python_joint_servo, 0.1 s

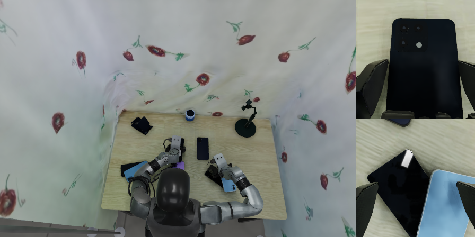R joints -36 -77 26 -18 88 61 -10, 252 -212 56, 36 16 -92, 42 -91 1, 81. L joints -60 23 -45 14 -87 33 60, 373 25 36, 66 -7 -75, -5 -100 4, 73. Camera -86 -6 1206, 48 3 -87, 9 -100 1
right.servo_j([-0.623, -1.346, 0.457, -0.308, 1.532, 1.066, -0.169])
right.gripper.move(0.081)
left.servo_j([-1.047, 0.398, -0.793, 0.243, -1.514, 0.576, 1.044])
left.gripper.move(0.073)

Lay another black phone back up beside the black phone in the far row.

right.servo_j([-0.686, -1.357, 0.478, -0.222, 1.549, 1.152, -0.148])
right.gripper.move(0.082)
left.servo_j([-1.113, 0.284, -0.822, 0.379, -1.451, 0.517, 1.048])
left.gripper.move(0.032)
